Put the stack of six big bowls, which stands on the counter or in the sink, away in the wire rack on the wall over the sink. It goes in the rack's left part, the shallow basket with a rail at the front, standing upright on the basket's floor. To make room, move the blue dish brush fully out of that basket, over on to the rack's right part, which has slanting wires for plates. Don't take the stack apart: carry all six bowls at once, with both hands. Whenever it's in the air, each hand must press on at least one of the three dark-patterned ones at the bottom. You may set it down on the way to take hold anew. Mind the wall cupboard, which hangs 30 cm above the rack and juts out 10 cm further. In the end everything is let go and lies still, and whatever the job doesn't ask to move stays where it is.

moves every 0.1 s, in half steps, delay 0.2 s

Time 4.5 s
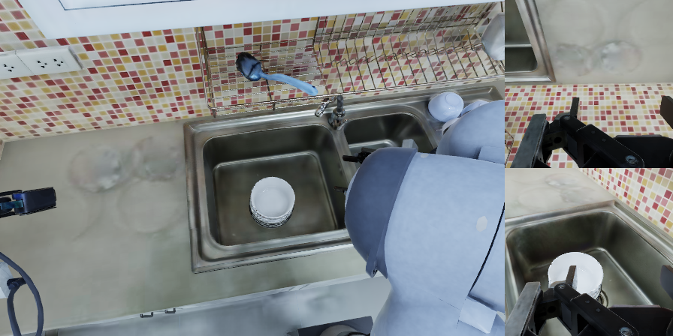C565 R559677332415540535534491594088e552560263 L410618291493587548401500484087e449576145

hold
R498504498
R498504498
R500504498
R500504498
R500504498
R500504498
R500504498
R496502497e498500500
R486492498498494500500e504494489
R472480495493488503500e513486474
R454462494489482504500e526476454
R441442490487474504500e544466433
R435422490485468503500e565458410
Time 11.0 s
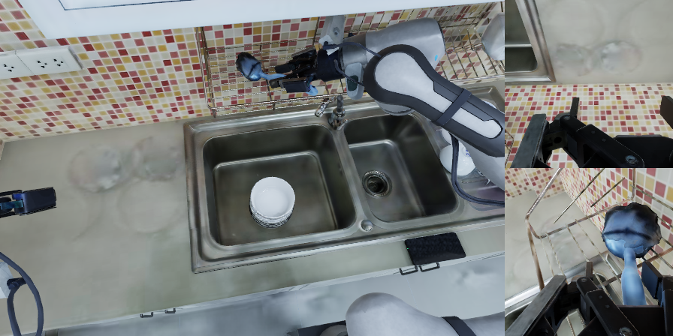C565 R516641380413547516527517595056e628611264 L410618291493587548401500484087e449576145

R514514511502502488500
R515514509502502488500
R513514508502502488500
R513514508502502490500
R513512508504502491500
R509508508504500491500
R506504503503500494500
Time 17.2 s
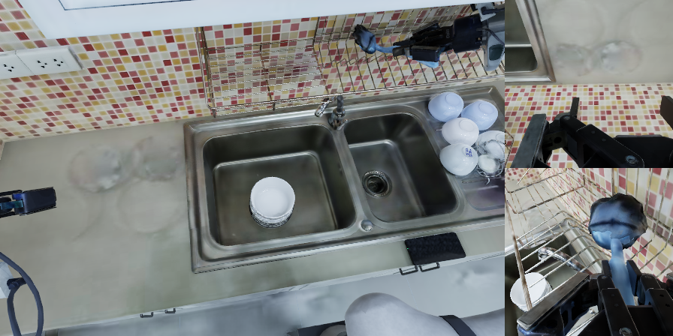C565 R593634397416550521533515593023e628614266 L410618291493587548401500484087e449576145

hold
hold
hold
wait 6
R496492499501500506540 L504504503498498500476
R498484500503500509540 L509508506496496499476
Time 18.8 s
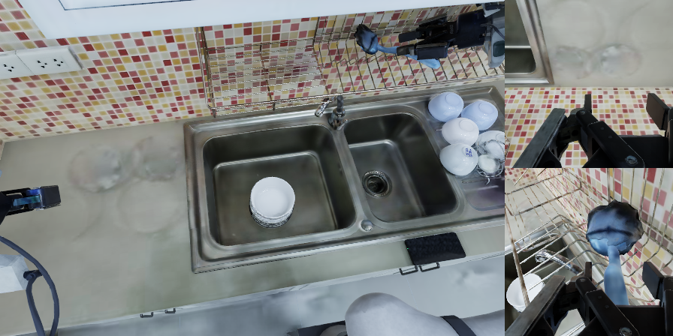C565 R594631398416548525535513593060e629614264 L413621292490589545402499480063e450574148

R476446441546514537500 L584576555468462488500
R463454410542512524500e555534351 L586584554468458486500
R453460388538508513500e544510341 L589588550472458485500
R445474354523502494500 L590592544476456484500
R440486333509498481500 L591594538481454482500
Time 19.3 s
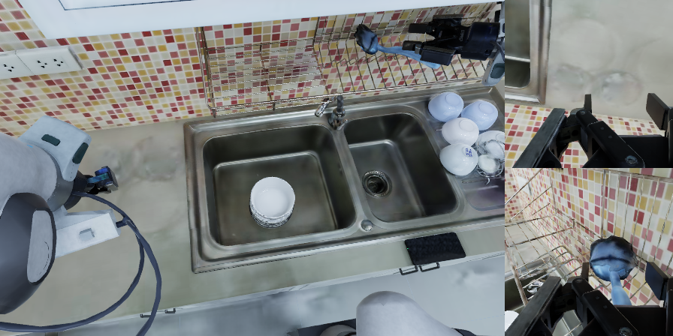C565 R593621393413524543544499590063e638622247 L428635299485595526409497459063e452563163

R438504320497494469500 L591596534487454483500
R440526321491494462500 L594598533488454486500
R441564339483494456500 L594600533490454486500
R442596358478492453500e462402382 L596600533491452484500
R445632389475490455500e464410418 L596602533493452482500
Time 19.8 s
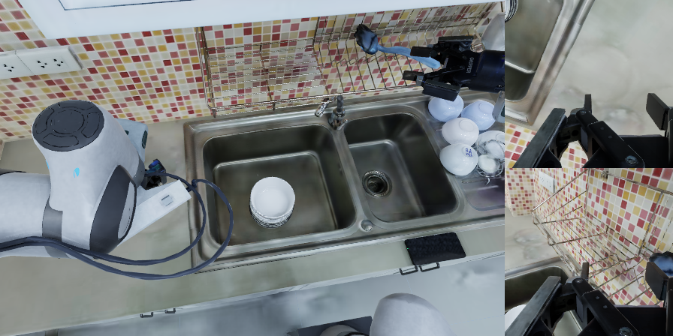C565 R583616364414528542540488591063e641618219 L445654304487598512424497435063e453555182

R449656412473490457500 L598604534491452482500
R452680437475488459500 L597604536491452480500
R456698450474488461500 L597604539489452480500
R460706460478488464500 L591606547490454478500
R464706465480488462500 L584608553490454478500
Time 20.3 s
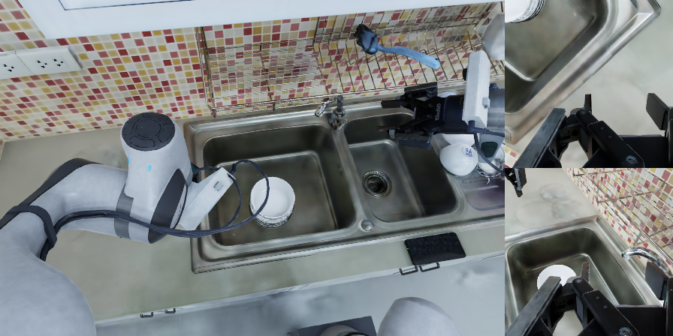C565 R571637344420552530529490595063e637609205 L462673308492600505447500415063e451552202

R465704467484486463500 L581610561490456474500
R466704465485486461500 L580612565489456472500
R470704464487484459500 L577614569491456470500
R472704463487484457500 L575614570491456470500
R478696464488484455500 L568612563493458470500
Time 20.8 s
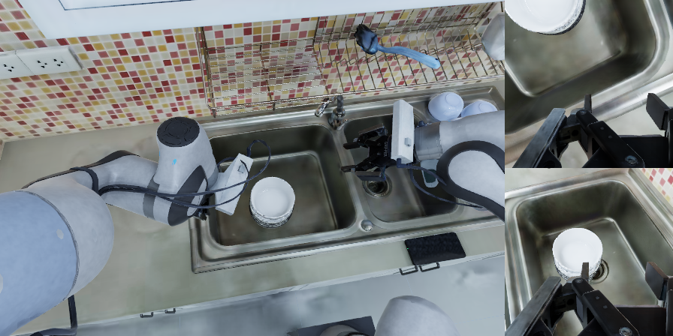C565 R562669338427566519521496598063e636605211 L476690314503600500470501404063e442553226

R482688464488486455500 L565608556495462473500
R489668470490488456500e453430638 L557598545496466479500
R494650475492490456500 L550586537497470483500
R505616483493492460500 L540566527498478487500
R516590493494496464500 L531552522500482490500
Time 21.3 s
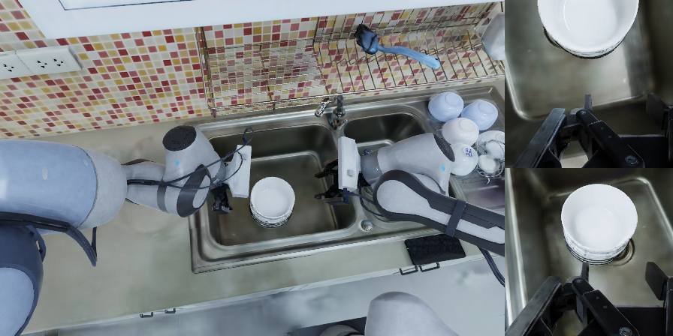C565 R549706331441580507509498600063e634598234 L488711325524597500499500400063e432567253

R530560501495498469500 L520534516501488494500
R541540507499500473500 L512522512501490496500
R547524508500502478500 L509512508500494500500
R550516507499502482500 L507504505
R548512504499504484500 L505502505
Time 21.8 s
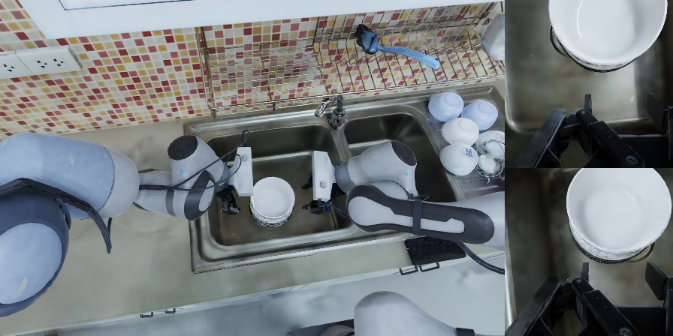C565 R544719329449586502504500600063e629596250 L493720328529596502508500400063e431574262

R546512504499504486500 L506502503
R546512504499502486500 L504502503
R544512504499502486500 L504502503
R540508505500502486500 L504502503
R528504503500502490500
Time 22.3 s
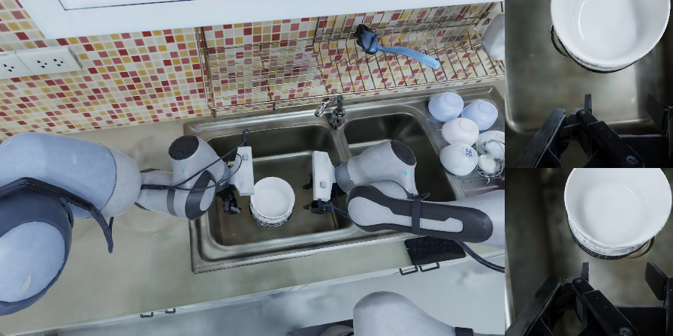C565 R546720329452588502505500600063e628594251 L493720328529596502509499400063e432575262

R514502500499500492500
R504500501
hold
R496502499
hold
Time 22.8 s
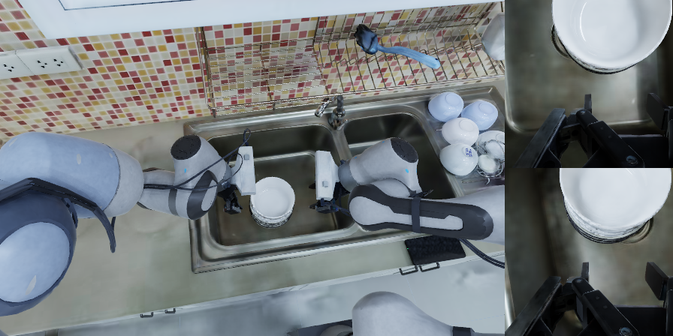C565 R550721330458591502505500600063e625590252 L494720328529596502510500400063e433575262

hold
R496500499
R494498501
R494498501
R490508500 L502510502500502500500
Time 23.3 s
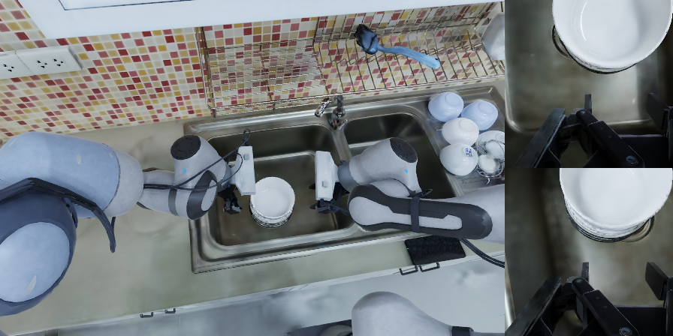C565 R550721330458591502505500600063e624590253 L493720329529596502510500400063e433575263

R486518500501502504500 L501520504500504500500
R472548497500504502500 L508548512500510498500
R460574497500504500500 L513574517500516498500
R447598499 L525602519500518498500
R444610504498502500500 L533620518500516498500
R449614511 L536624515502512498500
R457614513 L536620513502510498500
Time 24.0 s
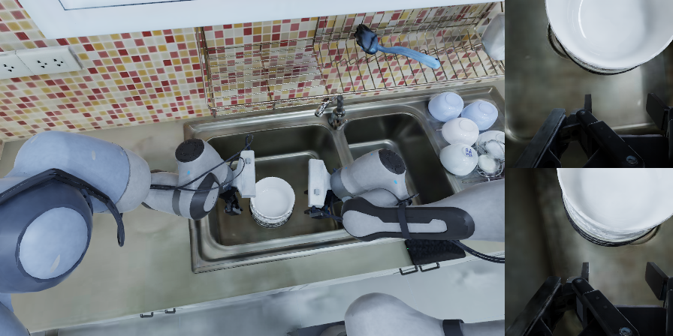C565 R546731328459591504507499600063e622593261 L494729330529596501505499400063e434581268

R467606512 L528604511502508500500
R474600510 L520588512502506500500
R476582508 L516566513502506500500
R479566506 L514548511502506500500
R477546506 L514528511502506500500
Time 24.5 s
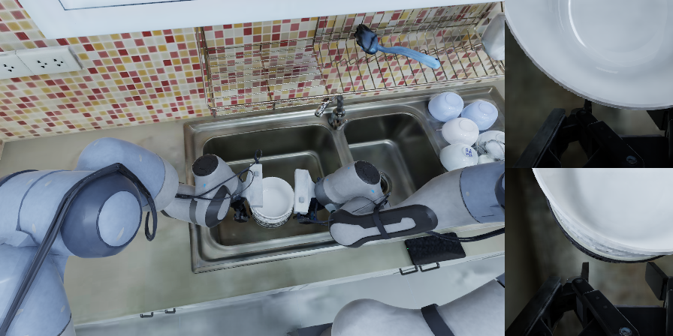C565 R540748329460592503507500600063e616603277 L500750330529596500503499400063e440597278

R477532504 L515516509502506500500
R477522504 L515506507504506499500
R476514500499502504500 L518502503502506498500
R472510499 L520500502502506498500
R468508498501502506500 L524498502503506496500
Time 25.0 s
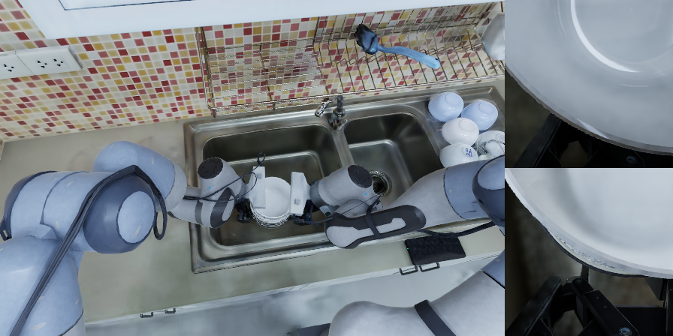C565 R538754330459591503508500600063e614609281 L502755331529596500503499400063e442603280

R467508500501500508500 L524498500503506496500
R465506500501500508500e501524506 L526498501503504496500
R465506500499500506500 L526498501503504496500
R465506500499500506500 L526498501503504496500
R465506500499500506500 L526498501503504496500
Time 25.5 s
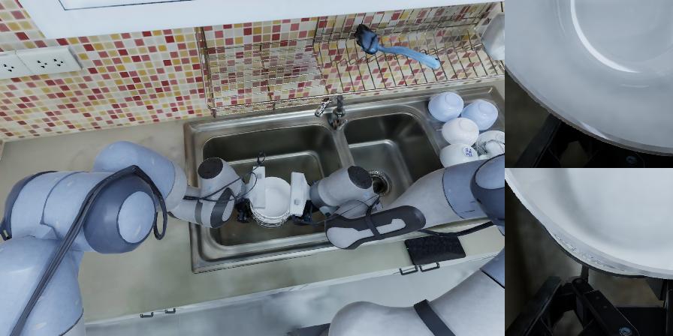C565 R538754330459591504508499600064e613609282 L502755331529596500503499400063e442603280

R465506500499500506500 L526498501503504496500
R465506500499500506500 L526498501503504496500
R465506500499500506500 L526498501503504496500
R465506500499500506500 L526498501503504496500
R465506500499500506500 L526498501503504496500
R465506500499500506500 L526496501503504496500
R465506500499500506500 L526496501503504496500
R465506500499500506500 L526496501503504496500
R465506500499500506500 L526496501503504496500
R465506500499500506500 L526496501503504496500
R470506499499500506500 L522498500503504496500
R474508499499500506500 L520498502
R484510499 L512500502
R494512499499500504500 L504500501502504498500
R498514498 L500502502
R504514499498500502500 L496504501
R502516498 L498504502
R500516498 L500506500
R496514499 L502504500
R494512499 L506502501
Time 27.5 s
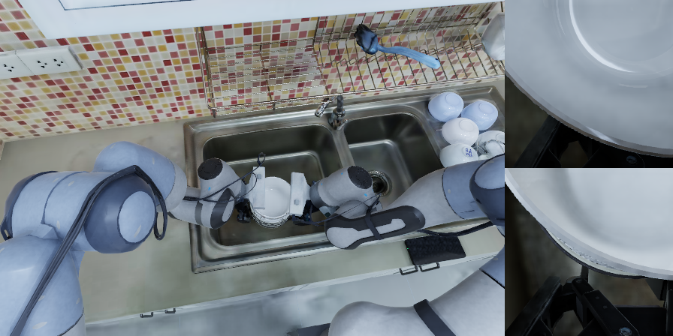C565 R538755330459591504508500600064e613609282 L502755331529596501502500400063e442603280

R488510500500500502500 L510500500
R482508499 L516498501
R478506500499500504500 L520496500
R474504499501500506500e501518504 L524496500
R471504501501500506500 L526494501
R469504501501500506500 L527494499
R469504501501500506500 L527494499
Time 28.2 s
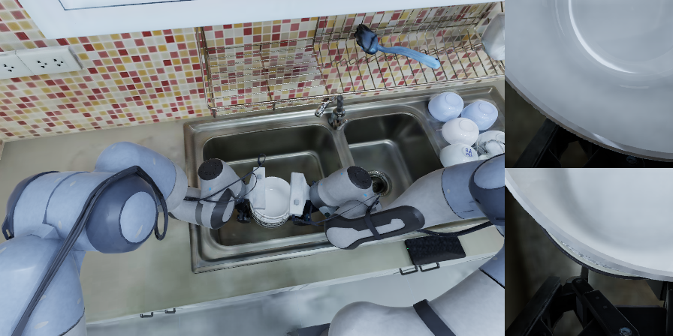C565 R538755330459591504509500600064e613610282 L502756331529596501502500400064e443603280

R469504501501500506500 L527494499
R469504501501500506500 L527492499
R469504501501500506500 L527492499
R469504501501500506500 L527492499
R469502501499500506500 L527492499
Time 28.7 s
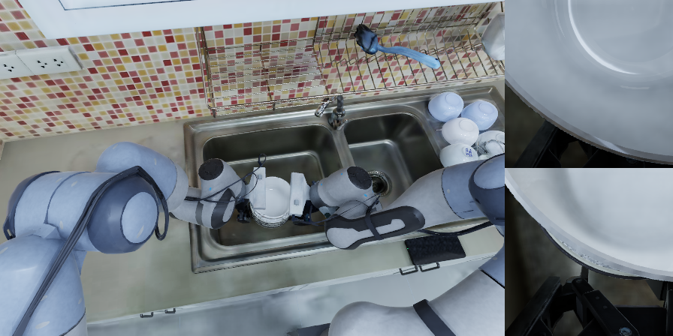C565 R538755330459591504509499600064e613610282 L502756331529596501502500400064e443603280

R469502501499500506500 L527492499
R470502499499500506500 L527492499
R470502499499500506500 L527492499
R470502499499500506500 L527492499
R470502499499500506500 L527492499
R470502499499500506500 L527492499
R470502499499500506500 L527492499
R467500500499500508500 L528490501499502496500
R467496502501500508500 L530486501
R461492503500500510500 L534484502
R455488504500500510500 L540480503501502494500
R446482505502500513500 L546474504501502492500
R438476505503500515500 L554468504501502492500
R432464506503500517500 L560456503502502490500
R426454505505500519500 L566446504502502488500
R422436504504500523500 L569430502503502484500
R420422502503498527500 L571414498502502480500
R421404496503496531500 L573394491501500472500
R421392488504494537500 L572378482502500466500
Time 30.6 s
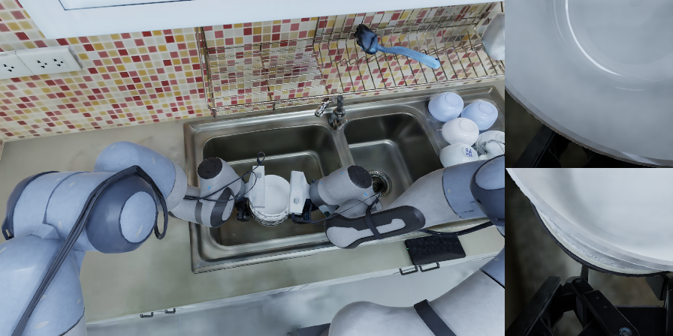C565 R537754331458591505509499600064e614610282 L502756333529596502502501400064e443603280

R418382479502492545500 L570364472501498458500
R415376473501488551500 L567356465502498454500
R410368470501488553500 L564348463502498452500
R406360469503488553500 L560344462502500452500
R402348466503490551500 L555336463502502454500
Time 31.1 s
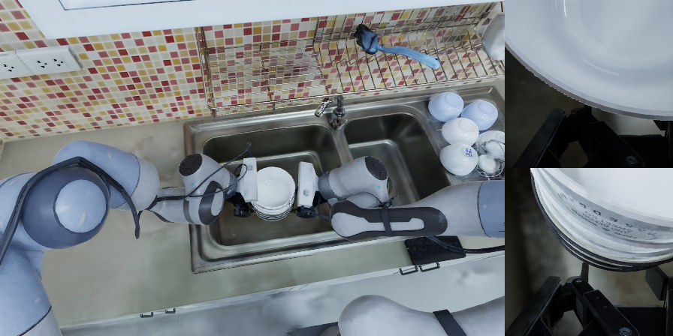C565 R538742333450587505508499600064e625610269 L503745334544590503506501400064e427601279

R401338464504490547500 L556334461504504456500
R400324458503492543500 L552326458501506460500
R399314452501494539500 L551320454500510464500
R398306445502496535500 L550312450500514467500
R397300439502496533500 L547306443499516469500
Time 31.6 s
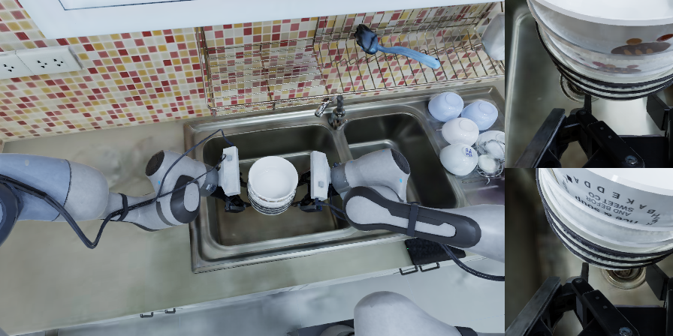C565 R535721333435576505507499600064e636614248 L501721332564577507510501400064e401597268

R398300431501496531500 L546304437499518473500
R400304425497496528500 L547304431498518475500
R402308422495496528500 L545306429498520475500
R404312420495496526500 L545308427500520476500
R406314422497496526500 L543312428500520476500
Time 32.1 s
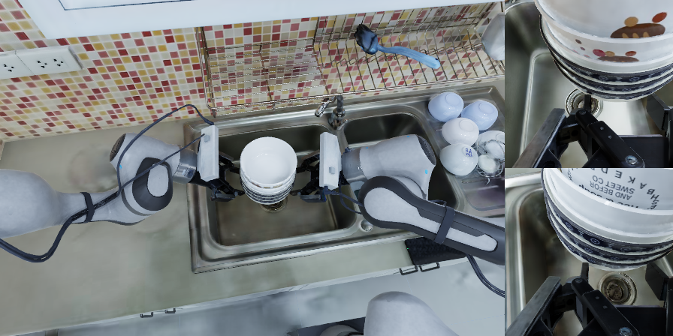C565 R531691331428569509510497599064e638609232 L497692331575566506508500400064e386591252

R407314427497496528500 L543314430500520476500
R414316438499496530500 L547320441500520476500
R422316450498496534500 L553324453498520475500
R435320468500496536500 L564328471499520473500
R446320484499496540500 L573330487497522473500
